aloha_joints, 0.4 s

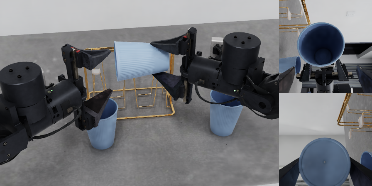R joints 41 64 21 42 -9 89, 256 -39 225, 63 78 -3, -2 -2 -100, 65. L joints -51 41 15 27 -2 -89, 202 64 234, 67 -75 -1, 0 -1 100, 86. Camera -340 74 598, 79 -11 -61, -13 -99 0
[-0.889, 0.716, 0.259, 0.468, -0.043, -1.551, 0.98, 0.720, 1.110, 0.368, 0.737, -0.158, 1.558, 0.73]

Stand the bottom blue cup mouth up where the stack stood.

[-0.889, 0.716, 0.259, 0.468, -0.043, -1.551, 1.00, 0.719, 1.108, 0.370, 0.747, -0.169, 1.560, 0.28]
